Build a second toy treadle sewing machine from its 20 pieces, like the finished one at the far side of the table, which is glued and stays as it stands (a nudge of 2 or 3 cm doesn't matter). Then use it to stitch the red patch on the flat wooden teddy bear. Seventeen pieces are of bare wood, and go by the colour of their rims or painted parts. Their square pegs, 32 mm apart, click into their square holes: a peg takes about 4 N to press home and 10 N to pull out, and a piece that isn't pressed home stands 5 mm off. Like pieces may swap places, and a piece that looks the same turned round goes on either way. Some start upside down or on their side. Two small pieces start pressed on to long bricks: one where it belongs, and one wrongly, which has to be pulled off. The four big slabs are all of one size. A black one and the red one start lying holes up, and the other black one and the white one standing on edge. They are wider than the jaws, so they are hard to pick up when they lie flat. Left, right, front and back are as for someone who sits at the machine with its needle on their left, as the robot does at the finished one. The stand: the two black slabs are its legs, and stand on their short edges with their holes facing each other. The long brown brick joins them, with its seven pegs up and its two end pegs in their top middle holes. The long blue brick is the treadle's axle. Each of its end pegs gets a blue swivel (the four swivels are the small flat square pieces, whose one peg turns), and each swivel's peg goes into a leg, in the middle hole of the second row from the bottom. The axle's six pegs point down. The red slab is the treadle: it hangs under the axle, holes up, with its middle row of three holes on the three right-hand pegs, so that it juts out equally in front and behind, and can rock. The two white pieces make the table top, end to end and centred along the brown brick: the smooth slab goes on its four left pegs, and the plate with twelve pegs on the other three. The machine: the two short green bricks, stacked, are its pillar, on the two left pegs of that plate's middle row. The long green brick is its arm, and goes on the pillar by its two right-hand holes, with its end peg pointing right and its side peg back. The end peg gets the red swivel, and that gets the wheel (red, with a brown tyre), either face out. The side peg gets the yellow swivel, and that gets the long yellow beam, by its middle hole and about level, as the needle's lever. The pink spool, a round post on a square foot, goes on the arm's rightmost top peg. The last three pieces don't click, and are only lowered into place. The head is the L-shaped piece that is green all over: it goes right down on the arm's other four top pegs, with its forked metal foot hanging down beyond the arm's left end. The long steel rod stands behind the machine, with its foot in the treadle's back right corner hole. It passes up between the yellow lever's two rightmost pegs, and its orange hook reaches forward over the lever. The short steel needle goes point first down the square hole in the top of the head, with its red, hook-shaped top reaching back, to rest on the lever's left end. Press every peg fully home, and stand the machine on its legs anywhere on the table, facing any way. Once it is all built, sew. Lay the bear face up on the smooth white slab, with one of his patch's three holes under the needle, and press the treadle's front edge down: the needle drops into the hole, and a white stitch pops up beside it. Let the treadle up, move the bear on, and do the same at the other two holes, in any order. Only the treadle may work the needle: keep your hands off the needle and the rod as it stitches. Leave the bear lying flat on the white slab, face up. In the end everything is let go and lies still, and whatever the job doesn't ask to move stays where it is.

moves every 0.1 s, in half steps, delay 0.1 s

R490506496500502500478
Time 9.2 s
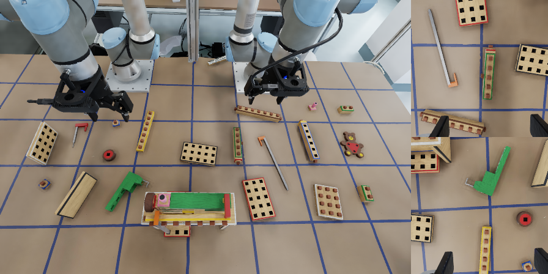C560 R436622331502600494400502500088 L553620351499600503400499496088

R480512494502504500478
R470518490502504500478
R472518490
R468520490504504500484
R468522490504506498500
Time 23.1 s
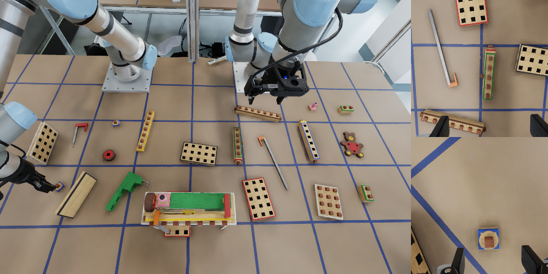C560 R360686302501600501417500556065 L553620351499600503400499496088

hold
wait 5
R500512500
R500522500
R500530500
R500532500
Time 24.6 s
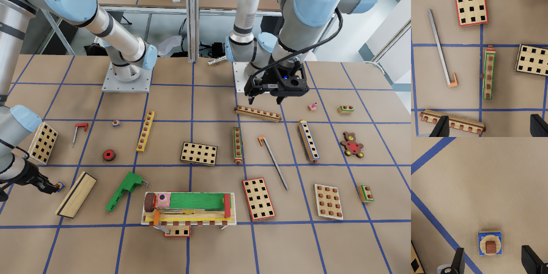C560 R360691302501600500417500556065 L553620351499600503400499496088

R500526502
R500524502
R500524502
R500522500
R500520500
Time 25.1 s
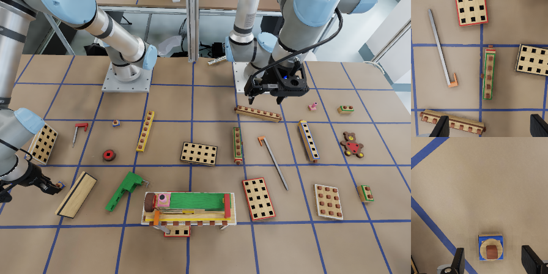C560 R360694302501600500417500556065 L553620351499600503400499496088

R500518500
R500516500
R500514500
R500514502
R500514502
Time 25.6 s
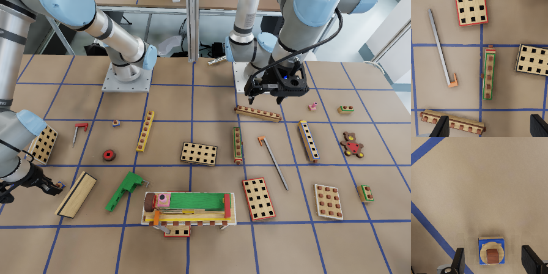C560 R360696302501600500417500556065 L553620351499600503400499496088

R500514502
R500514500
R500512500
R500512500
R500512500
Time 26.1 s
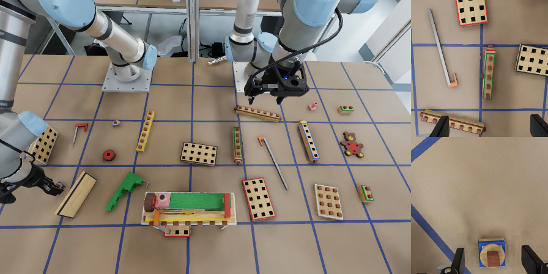C560 R360698302501600500417500556065 L553620351499600503400499496088

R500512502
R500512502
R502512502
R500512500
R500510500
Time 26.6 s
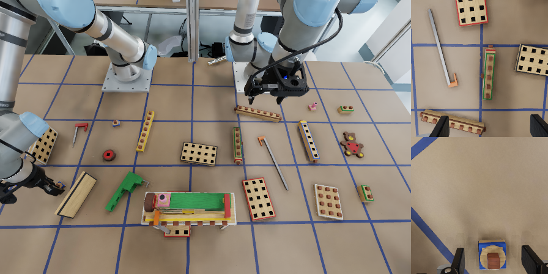C560 R360699302501600500417500556065 L553620351499600503400499496088

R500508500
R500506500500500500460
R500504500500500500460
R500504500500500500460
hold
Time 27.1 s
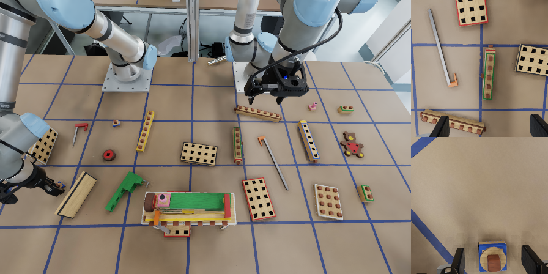C560 R360699302500600500417500556062 L553620351499600503400499496088

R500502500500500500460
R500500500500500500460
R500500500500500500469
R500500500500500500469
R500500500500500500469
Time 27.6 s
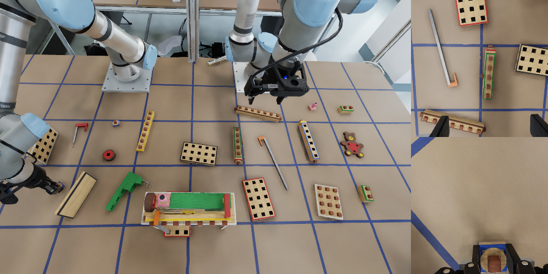C560 R360700302501600500417500556031 L553620351499600503400499496088

hold
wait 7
R502488502 L488502500500496506478
R502476502 L476506500502494512478
R502464502 L466508502502490516478
R500460500 L466510502502490516490
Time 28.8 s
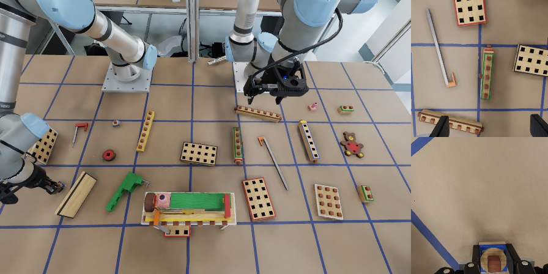C560 R361699302501600501417500556031 L551620351496600503400496495076

R504456500 L466510502502490518490
R508454502 L466510500502490518500
R512452504 L466510500502490518500
R514450504 L466508500502488518500
R516448506 L466508500502488518500
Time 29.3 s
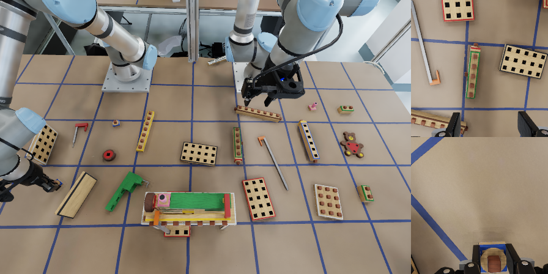C560 R362693303501600501417500556031 L546621351487599504401487490066

R516448506 L466508500504488518500
R514452506 L468508500502490516500
R516454506 L470508502502492514500
R518454508 L470508500502492514500
R520454508 L472508500502492514500
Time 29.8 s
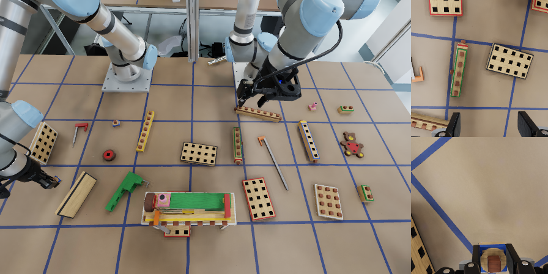C560 R364686304501600501417500556031 L541622351478598505403479484066

R522452510 L472508500502492514500
R522452510 L472508500502490514500
R522452510 L470508500502490514500
R522452510 L470506502502490514500
R522454510 L472506502502492514500
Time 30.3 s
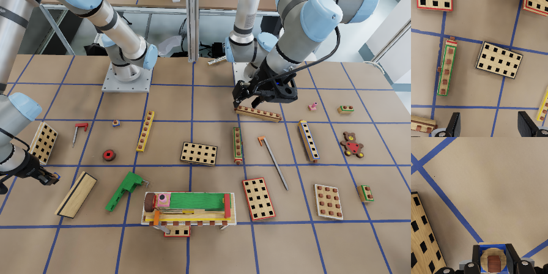C560 R367680305501600501417500556031 L537624351471596505406473480066

R522454510502502500490 L470506502502490516500
R522454512504504498490 L468506500502490518500
R522454512506504498490 L464508500502488518500
R522452510508506496490 L462508500502488520500
R522450510510506496490 L460508500502488520500
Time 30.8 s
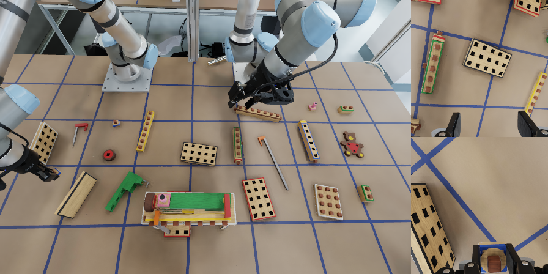C560 R370674307502600503418500557031 L532625352463593504410465474066

R522452510510506496490 L462508502502488520500
R522452510514510494490 L460508502502488520500
R522452510516512492490 L458508502502488522500
R522452512518514490490 L454510500502486522500
R524452512520514490490 L452510500504486524500
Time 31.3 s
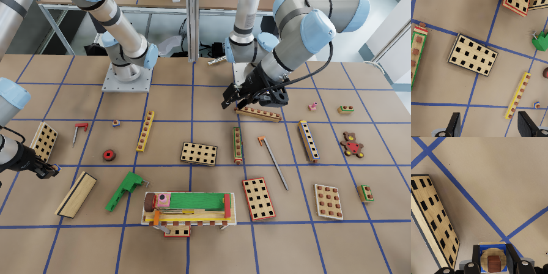C560 R373668309504600509421498561031 L526626352454589503415457469066

R522458512520512490490 L456508500504486522500
R522458512520514490490 L456508500504486522500
R524458512520514490490 L456508502502486522500
R524458512520514490490 L454510502502486524500
R526456512522514490490 L452510502502486524500
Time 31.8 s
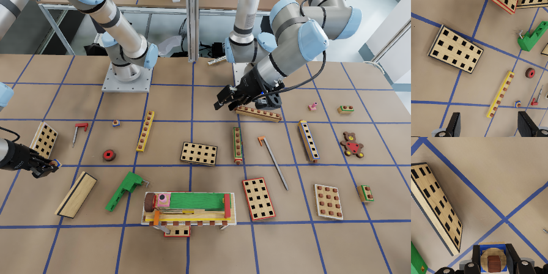C560 R376661311511598519425496566031 L519628352444583501423448462066

R522460510520514490490 L456510500502486522500
R524460512520514490490 L456508500502486522500
R526462512520514490490 L454508500504486524500
R528460514520514490490 L452508502504486524500
R530460514522514490490 L450510502504486524500
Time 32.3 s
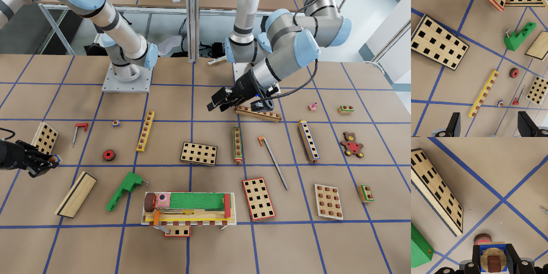C560 R380655313518594529430492571031 L512629352433574497434439456066

R528464514520514490490 L454510502504488522500
R530466514520514490490 L454510502502488522500
R532468516520514490490 L454512502502486524500
R534468518522514490490 L452512502502486524500
R536468518522514488490 L452512502504486526500
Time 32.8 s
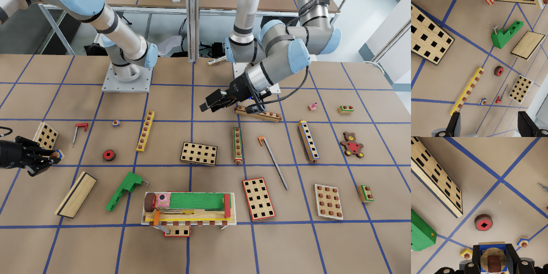C560 R385650315526589537435487575031 L505631352425566493445432451066

R534470516520514490490 L454510502504488522500
R536474518520514490490 L456510502504488522500
R538476518520514490490 L456510502504488522500
R542478520522514490490 L456510502504486522500
R542478520522516490490 L454510502504486524500
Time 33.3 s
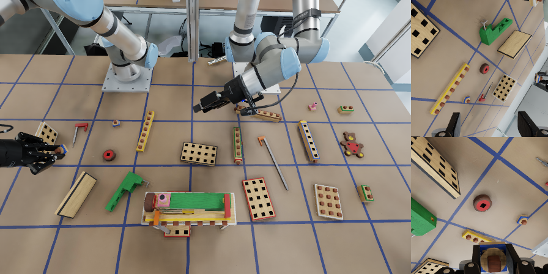C560 R390646318533583544440482578031 L498632352419557488457428446066

R540480520520514490490 L458510502504488522500
R540484520520514490490 L460510502502488520500
R542486520520514490490 L462508502502490518500
R544488520522514490490 L464508502502490518500
R544490522522516490490 L464508502502490518500
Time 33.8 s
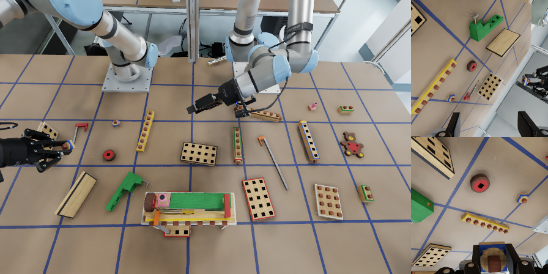C560 R396644321541576550445477580031 L492633352414548484469424442066

R540490520520514490490 L468508502502492516500
R540492520520514490490 L470508502502492516500
R542494520520514490490 L470508502502492514500
R544494520520514490490 L470508502504492514500
R546496522522514488490 L470508502504492514500
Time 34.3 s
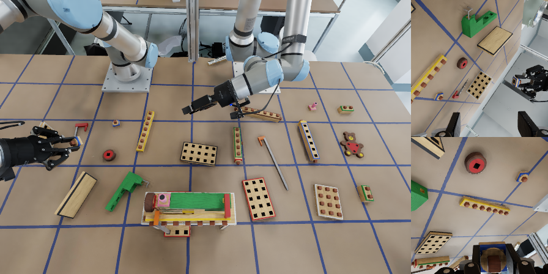C560 R402643324548569554449472581031 L488634352411542480477423441066

R542496520520514490490 L474506502502492514500
R542496522520514490490 L474506502502492514500
R542496522522514490490 L474506502502492514500
R544498522522514490490 L474506504502492514500
R546498522522514488490 L472506504502492514500
